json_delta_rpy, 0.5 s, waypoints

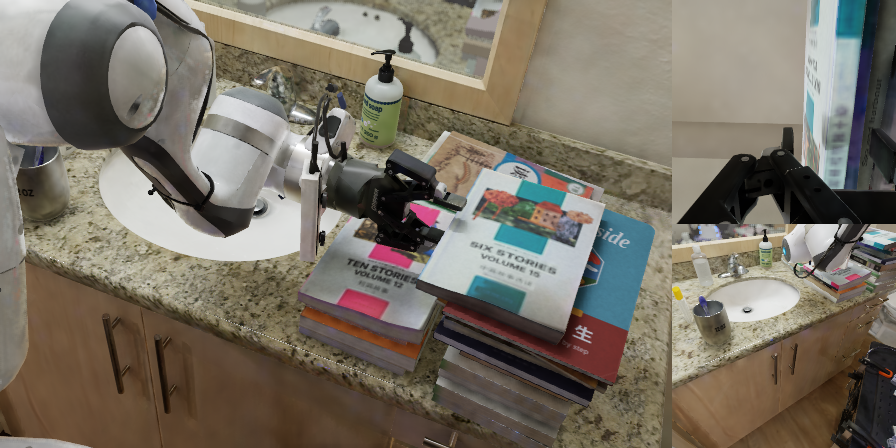R 470 374 203, 84 -53 2, 2 -1 -100, 59. Camera 210 -266 813, 13 72 -68, 99 -10 8

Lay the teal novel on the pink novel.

{"arm": {"position": {"x": 2.4, "y": -7.4, "z": -0.2}, "rotation": {"roll": 0.7, "pitch": 1.1, "yaw": 0.6}, "grip": 0.68}}
